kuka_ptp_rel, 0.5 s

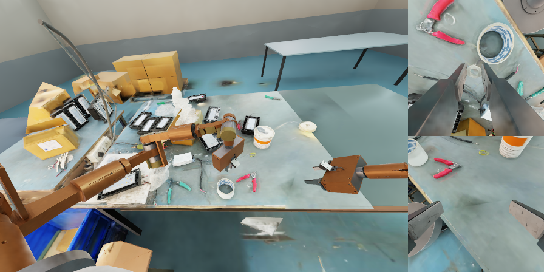R joints 137 -70 -79 -96 55 98 -37, 654 -279 135, 31 56 -77, 87 -49 -1, 84. L joints 3 85 -28 -81 -65 102 39, 607 77 135, 0 -1 -100, -86 51 0, 17. Base. Head 19 43. Camera 206 15 705, 69 29 -66, 30 -95 -10

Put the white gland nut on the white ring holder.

L: PTP_REL {A1 11.33, A2 -13.55, A3 -11.40, A4 -17.25, A5 3.21, A6 7.83, A7 -24.45}
L: GRIP(2.6)
